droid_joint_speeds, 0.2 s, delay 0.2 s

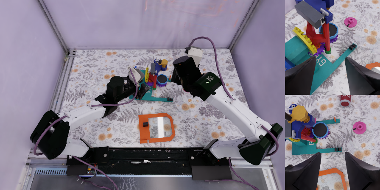R joints 40 74 80 -50 35 37, 308 -144 299, 84 -4 -54, -13 -98 -14, 44. L joints -44 79 42 22 11 4, 319 21 209, 64 -74 -20, -76 -65 -5, 50. Camera -194 15 965, 51 2 -86, 1 -100 -1

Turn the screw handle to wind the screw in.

[-0.26, 0.11, 0.21, 0.02, -0.50, -0.53, 0.48, -0.36, 0.34, -0.20, 0.55, -0.79, -0.12, 0.41]
